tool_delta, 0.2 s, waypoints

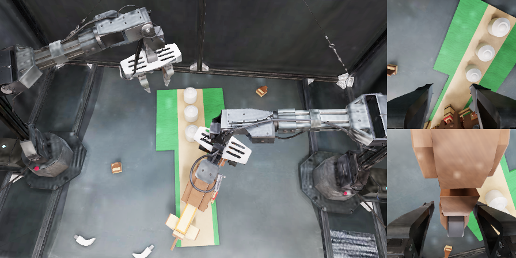R 86 725 267, 1 100 0, -88 1 48, 55. L -96 615 438, 0 100 0, 90 0 44, 46. Camera 867, 1 90 44, 100 -1 0

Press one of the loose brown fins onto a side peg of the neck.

R498503456499500502501 L500500500500500500501
